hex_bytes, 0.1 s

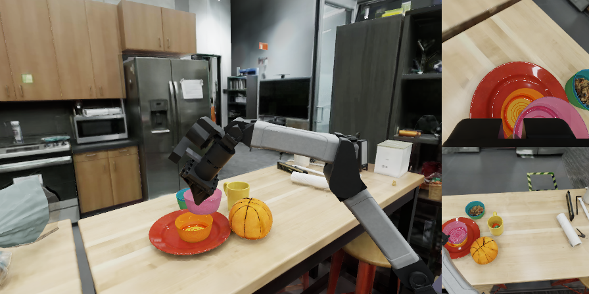R -69 313 640, -59 76 27, 16 -22 96, 1. Camera 458, -1 23 97, 100 2 0

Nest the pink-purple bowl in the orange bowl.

7F17EB8227F57F9809FFF
